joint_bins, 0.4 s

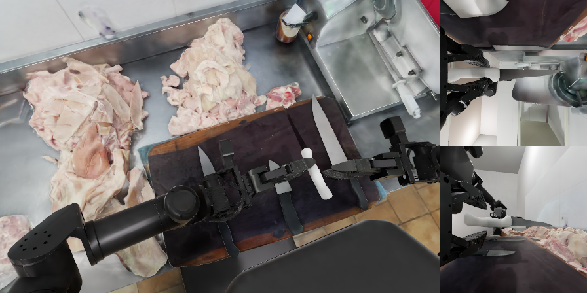R joints 31 -54 -15 -97 -84 67 65, 232 -245 160, 23 97 1, 3 0 -100, 55. L joints -54 32 -101 -104 135 6 -16, 262 -213 155, 1 -100 -4, 2 -4 100, 30. Camera 169 56 807, 31 -10 -95, -31 -95 0

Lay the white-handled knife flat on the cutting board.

128 128 128 128 128 128 128 149 113 151 132 80 139 116 201 0
